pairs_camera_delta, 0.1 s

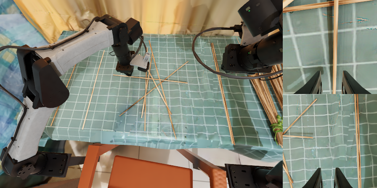R 263 -86 387, 8 -2 100, 99 7 -7, 17. L -55 -107 609, 14 40 90, -15 91 -38, 26. Camera 542, -3 -43 -90

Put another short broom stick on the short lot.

R: position x=+0 y=+0 z=+0 rotation rx=+0.1 ry=+0.0 rz=+0.0 grip=+1 | L: position x=+3 y=+7 z=+8 rotation rx=+0.0 ry=+0.1 rz=+0.3 grip=+1
